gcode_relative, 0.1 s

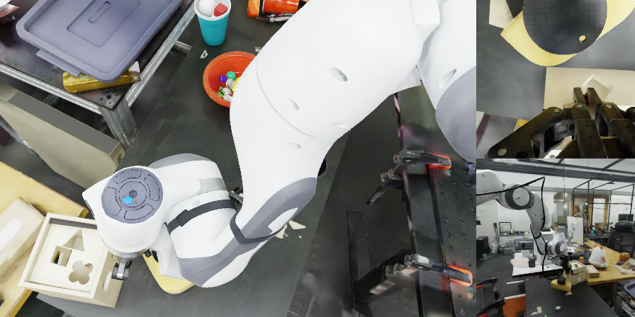R 720 76 101, 26 -2 -97, 6 100 0, 9. Camera 503 243 868, 2 -45 -89, -100 -7 1

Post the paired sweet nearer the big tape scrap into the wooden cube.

G91 G1 X0.0 Y0.0 Z0.0 A0.0 B0.1 C-0.2 S0.1
